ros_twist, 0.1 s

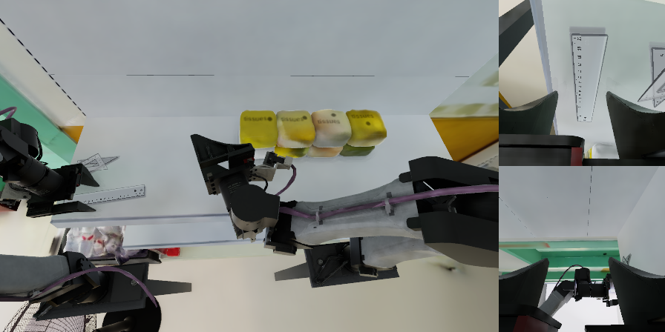R 225 42 206, 96 27 0, 0 0 -100, 86. L 213 355 29, -3 -2 -100, 100 9 -3, 69. Camera -32 -10 618, 46 -9 -88, -10 -99 5

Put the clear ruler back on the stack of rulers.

right_twist: {linear: {x: 0.000, y: 0.000, z: 0.000}, angular: {x: 0.00, y: 0.00, z: 0.00}}
right_gripper: {position: 0.087}
left_twist: {linear: {x: 0.026, y: 0.010, z: 0.109}, angular: {x: 0.14, y: -0.10, z: -0.34}}
left_gripper: {position: 0.070}
